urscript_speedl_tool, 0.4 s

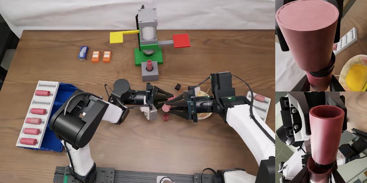R 61 647 238, -97 23 4, 15 77 -62, 25. L 69 686 285, 100 0 -6, -3 83 -56, 22. Camera 856, -7 90 42, 100 8 0

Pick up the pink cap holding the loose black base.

speedl(in_tool([-0.004, -0.001, 0.000, 0.01, -0.03, 0.01]), a=5) # right
rq_move(202) # right
speedl(in_tool([-0.002, 0.001, 0.000, 0.00, 0.00, 0.00]), a=5) # left
rq_move(212) # left
